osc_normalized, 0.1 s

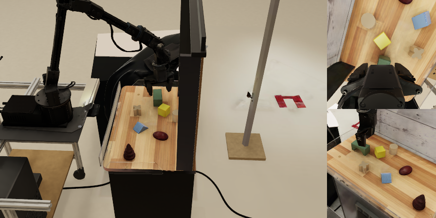R 305 116 63, 2 -3 -100, -93 -36 -1, 56. Camera 354 -801 712, -3 78 -62, 100 4 0

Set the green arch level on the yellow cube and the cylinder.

[-0.014, 0.016, -0.021, 0.002, 0.005, -0.081, -1.00]
